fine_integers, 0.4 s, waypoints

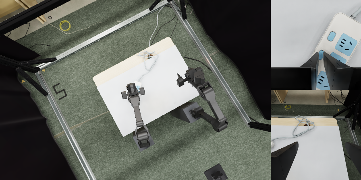R 353 -251 282, 75 1 -66, 1 -100 -1, 86. L 419 127 52, 31 -9 -95, -28 -96 0, 8. Camera 332 151 1386, 6 -4 -100, -48 -88 0
35303,-25072,28195,-28531,-44,-12954,8570,41910,12744,5176,30238,-4268,4985,797

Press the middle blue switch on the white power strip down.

35302,-25060,28199,-28524,-47,-12953,8570,37923,13796,10676,30249,-4217,5000,8596
